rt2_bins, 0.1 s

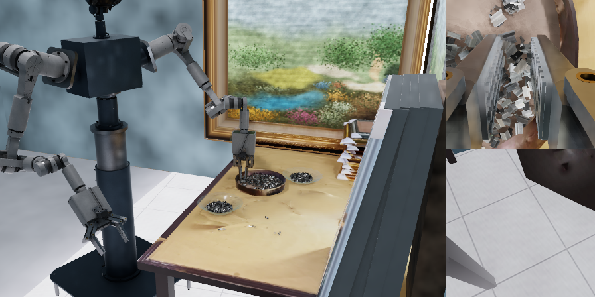R 597 -435 90, 73 1 -68, -1 -100 -3, 80. L 494 323 49, -1 1 -100, -87 -48 0, 15. Base. Camera 1623 -1142 847, -61 72 -34, 76 65 0

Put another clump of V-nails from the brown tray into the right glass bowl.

0 128 128 128 128 128 128 1 134 118 137 127 124 129 219 128 128 128
